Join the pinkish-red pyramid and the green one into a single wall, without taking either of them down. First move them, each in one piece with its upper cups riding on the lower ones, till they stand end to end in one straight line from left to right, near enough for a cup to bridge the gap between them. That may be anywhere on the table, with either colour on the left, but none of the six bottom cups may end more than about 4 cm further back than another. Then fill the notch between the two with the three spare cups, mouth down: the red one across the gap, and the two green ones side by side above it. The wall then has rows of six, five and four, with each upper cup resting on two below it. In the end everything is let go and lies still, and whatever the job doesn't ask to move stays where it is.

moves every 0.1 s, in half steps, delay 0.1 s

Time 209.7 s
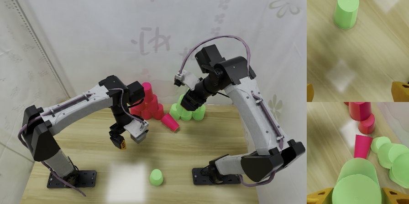C558 R533650345465591521560505580044 L477672316525586456437480425074

R636576502494610489500 L366482573515396544500
R637580504497610490500 L365482569514394540500
R637584504501608489500 L365482566513394535500
R635588504502606490500 L367482562512394531500
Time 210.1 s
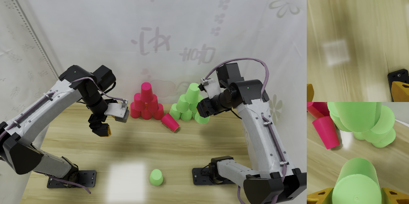C558 R554662344483592534593504535044 L458664329529594482489485402074

R625594501505598493500 L369478561513394525500
R615598499506590495500 L369472561514392520500
R587590496503570495500 L370464559516392513500
R565580494502552496500 L372458558518394509500
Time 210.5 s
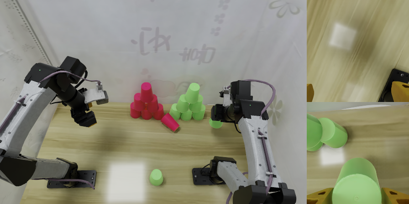C558 R572678345503590542599503487044 L438658338525597507544495411074

R539562497501532494500 L373456557519394505500
R526550497499522496500 L375454558521396501500
R517542499499512496500 L376454557521396494500
R516540500498510494500 L378456553521398491500
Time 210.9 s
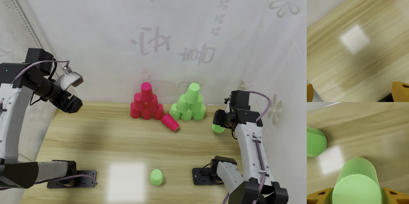C558 R577689345510590543596503472044 L418649348515594531585504448074

R513540500496508495500 L395464542518412488500
R513538500496506495500 L410472535514424486500
R511536501496506495500 L435486525508446488500
R510536500496506495500 L453496518502462490500
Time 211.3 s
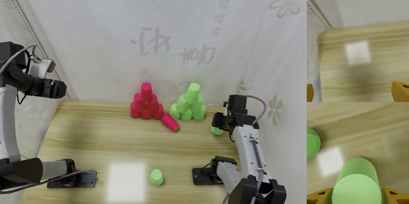C558 R577695345510590543595503470044 L403641354503588548599502490074

R510524500496506495500 L472506513498476494500
R510516497493504495500 L479510512496486498500
R511508501496504495500 L483512511494490499500
R511506501496504495500 L483512511494494499500
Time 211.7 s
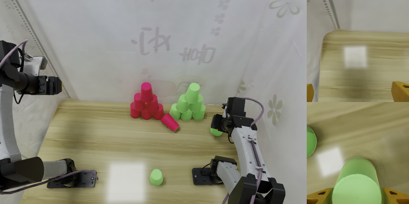C558 R577698345510590543595503470044 L400640355501586550600498500074

R511506501496504495500 L483514511496494501500
R511506501496504495500 L483514511496494501500
R510504502496504495500 L488514507496496501500
R508502501497504497500 L491512502494496502500
